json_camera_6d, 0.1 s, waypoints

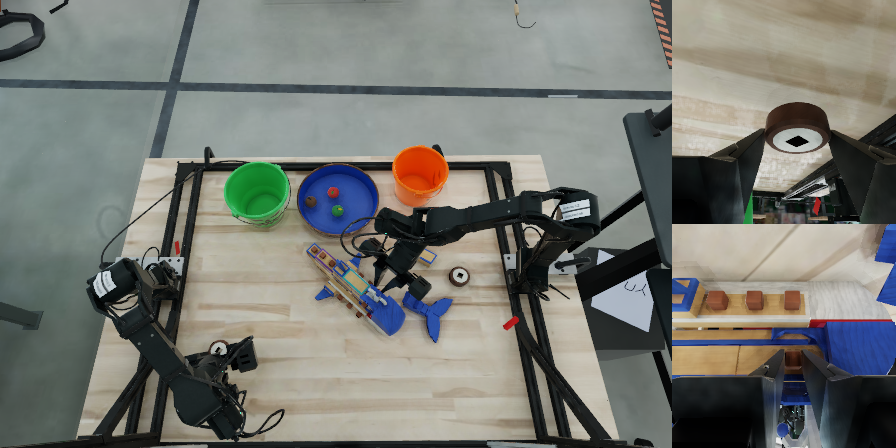R 103 159 960, -47 77 43, 73 62 -30, 13. L -275 299 929, -11 -7 99, -97 23 -10, 51. Camera 1021, -2 -43 -90
{"right": {"position": [0.103, 0.159, 0.960], "rotation": [0.497, -0.166, 0.852, 0.727, 0.616, -0.304], "gripper": 0.013}, "left": {"position": [-0.275, 0.299, 0.929], "rotation": [0.226, 0.970, 0.091, -0.968, 0.234, -0.095], "gripper": 0.051}}

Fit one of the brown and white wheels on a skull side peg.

{"right": {"position": [0.103, 0.159, 0.960], "rotation": [0.493, -0.165, 0.854, 0.727, 0.617, -0.301], "gripper": 0.000}, "left": {"position": [-0.255, 0.304, 0.933], "rotation": [0.377, 0.926, 0.016, -0.925, 0.377, -0.035], "gripper": 0.036}}
